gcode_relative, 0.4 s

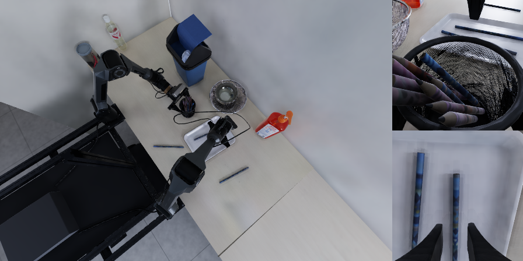R 399 -183 56, 0 0 -100, -4 -100 0, 25. L 373 64 67, 23 -88 -41, -97 -26 0, 86. Camera 191 -265 911, 16 21 -97, 79 -61 0

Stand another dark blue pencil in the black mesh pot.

T1 G91 G1 X0.1 Y0.2 Z-8.8 A0.0 B0.0 C0.0 S25.8
T2 G91 G1 X0.0 Y0.0 Z0.0 A0.0 B0.0 C0.0 S69.7
